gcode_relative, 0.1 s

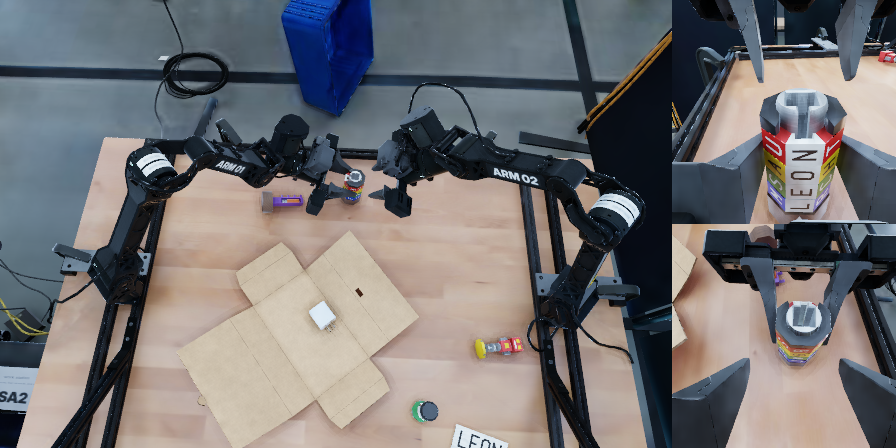R 250 -63 101, 5 69 -72, 100 -9 -2, 62. L 261 -15 63, -14 -95 -28, -99 14 2, 44. Camera -224 7 992, 38 1 -92, 5 -100 1

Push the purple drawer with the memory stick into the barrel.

T1 G91 G1 X-3.1 Y-7.5 Z-9.6 A3.9 B-0.3 C0.8 S62.4
T2 G91 G1 X-0.9 Y1.6 Z-4.1 A4.1 B0.4 C1.4 S0.0
